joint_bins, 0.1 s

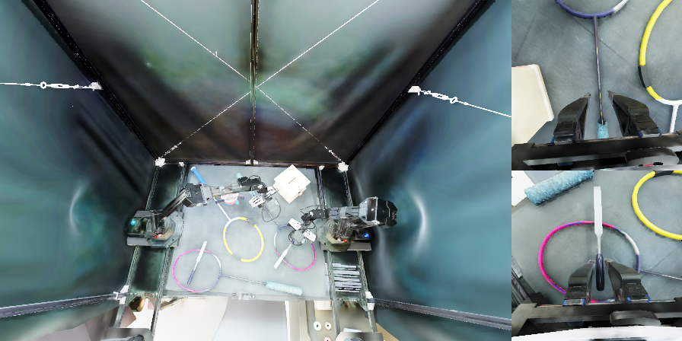R joints -17 -13 68 64 39 -121, -54 -236 44, -48 36 -80, 61 79 -1, 17. L joints 20 44 -29 -17 69 77, 142 -78 49, -23 -19 -96, -61 79 -2, 33. Camera -234 -14 1242, 45 -1 -89, 2 -100 2

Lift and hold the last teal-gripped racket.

128 128 128 128 128 128 0 128 129 128 128 127 128 140
